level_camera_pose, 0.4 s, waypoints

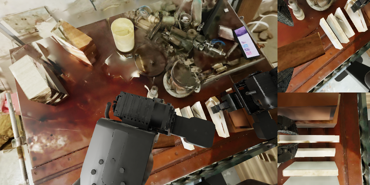R 326 643 94, 1 100 -6, -95 -1 -30, 19. L 49 507 7, 17 98 -11, -30 -6 -95, 95. Camera 765, 0 97 25, 100 0 0
R582661273501600494405499470019 L512627252517598489470494405095

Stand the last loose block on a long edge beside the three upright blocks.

R581667273503600493405500469000 L509631246508600500505500400094
